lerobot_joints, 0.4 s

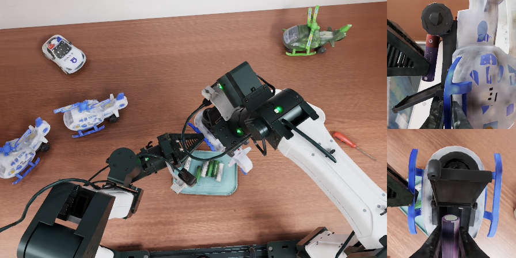R joints 31 88 83 -65 -6 -5, 283 -52 216, 23 26 -94, 62 -78 -6, 13. L joints -22 98 17 83 47 88, 274 8 182, 36 -93 3, 2 -3 -100, 6. Camera 54 33 900, 32 -2 -95, -6 -100 0
{"right_j1.pos": 30.8, "right_j2.pos": 88.2, "right_j3.pos": 83.2, "right_j4.pos": -65.1, "right_j5.pos": -6.2, "right_j6.pos": -5.0, "right_grip.pos": 14, "left_j1.pos": -21.5, "left_j2.pos": 97.5, "left_j3.pos": 17.3, "left_j4.pos": 83.2, "left_j5.pos": 47.3, "left_j6.pos": 88.5, "left_grip.pos": 6}

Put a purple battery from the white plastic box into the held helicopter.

{"right_j1.pos": 31.3, "right_j2.pos": 86.0, "right_j3.pos": 82.4, "right_j4.pos": -63.8, "right_j5.pos": -4.8, "right_j6.pos": -3.4, "right_grip.pos": 9, "left_j1.pos": -21.5, "left_j2.pos": 97.5, "left_j3.pos": 17.3, "left_j4.pos": 83.2, "left_j5.pos": 47.3, "left_j6.pos": 88.5, "left_grip.pos": 0}
